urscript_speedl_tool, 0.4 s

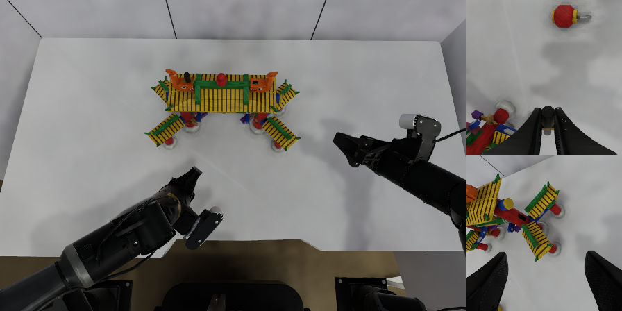R 233 541 195, -47 58 66, 83 54 12, 68. L -104 620 109, 6 92 38, -63 32 -70, 10. Camera 750, 0 96 29, 100 0 0

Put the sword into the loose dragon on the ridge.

speedl(in_tool([0.001, -0.036, 0.082, 0.38, -0.01, 0.28]), a=5) # right
rq_move(79) # right
speedl(in_tool([-0.002, -0.217, -0.099, 0.50, 0.20, -1.39]), a=5) # left
rq_move(255) # left
